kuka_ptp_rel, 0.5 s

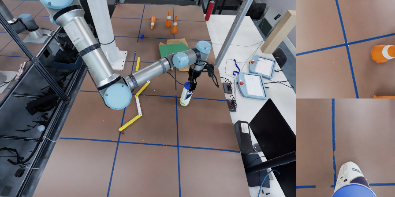R joints 69 -59 88 -98 130 31, 655 -459 214, 0 0 -100, -2 -100 0, 87. L joints -90 -84 -101 -94 -134 5, 478 804 245, 10 3 -99, -21 -98 -5, 87. Camera 421 -1128 995, -4 57 -82, 100 7 0

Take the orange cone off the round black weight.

R: PTP_REL {A1 -0.03, A2 -0.07, A3 0.08, A4 0.00, A5 -0.02, A6 0.00}
R: GRIP(87.6)
L: PTP_REL {A1 6.58, A2 -8.26, A3 -0.50, A4 7.37, A5 -0.54, A6 -12.99}
L: GRIP(57.6)
